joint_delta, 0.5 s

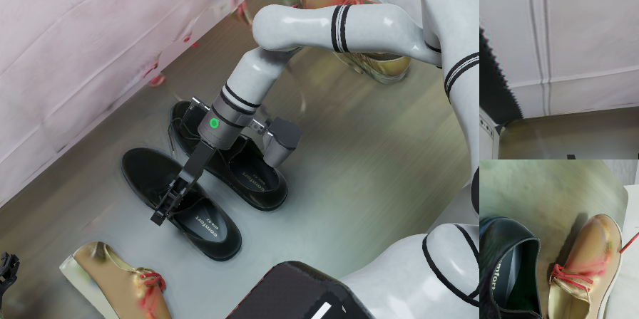R joints 38 82 -135 -66 -50 -55 -18, 317 -41 166, -3 80 -61, -20 59 78, 62. L joints -20 -121 81 109 164 87 -186, 435 217 183, 58 -10 -81, -15 -99 1, 66. Camera 110 19 1024, 20 -21 -96, -73 -68 0

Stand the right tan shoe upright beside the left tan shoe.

R500620495551478601685501
